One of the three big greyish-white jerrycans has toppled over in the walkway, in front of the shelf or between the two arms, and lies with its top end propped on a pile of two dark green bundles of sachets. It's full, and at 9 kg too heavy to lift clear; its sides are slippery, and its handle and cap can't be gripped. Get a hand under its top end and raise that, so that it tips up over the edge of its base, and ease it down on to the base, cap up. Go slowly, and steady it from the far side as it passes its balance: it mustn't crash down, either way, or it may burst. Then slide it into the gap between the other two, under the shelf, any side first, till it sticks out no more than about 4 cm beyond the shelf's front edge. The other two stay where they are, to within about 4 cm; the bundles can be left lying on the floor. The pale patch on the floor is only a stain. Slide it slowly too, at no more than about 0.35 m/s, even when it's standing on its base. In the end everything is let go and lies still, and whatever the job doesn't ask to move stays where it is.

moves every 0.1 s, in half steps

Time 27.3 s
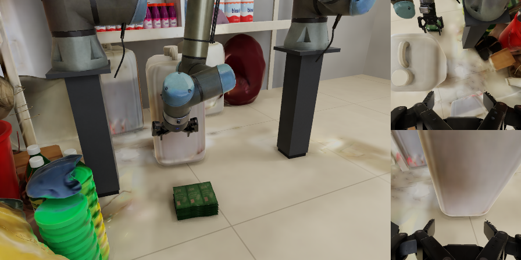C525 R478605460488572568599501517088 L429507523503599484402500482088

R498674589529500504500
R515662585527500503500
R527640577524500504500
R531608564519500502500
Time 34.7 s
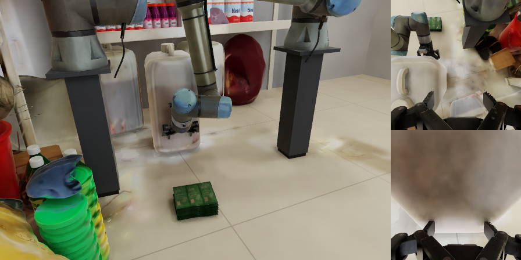C525 R480624503488573568598500518088 L429507523503599484402500482088

R503510488
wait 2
R492498503502500501500
R486494507504500502500
R485496509
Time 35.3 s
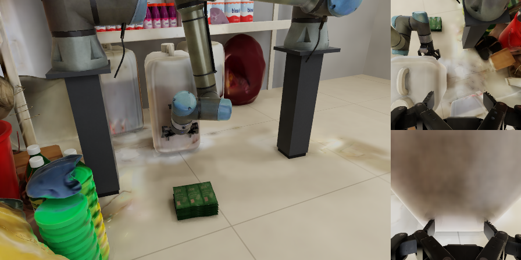C525 R479624502487572569598500519088 L429507523503599484402500482088

R493496510
R497498512
R497494512
R497492512
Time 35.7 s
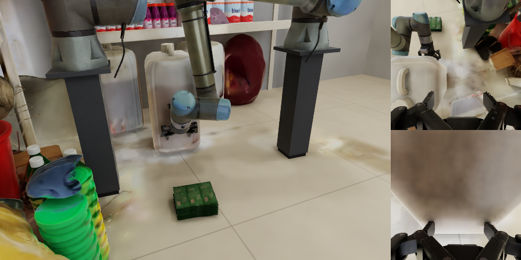C525 R478624504487572568598500519088 L429507523503599484402500482088

R497488512
R497484512
R496482514
R495482517
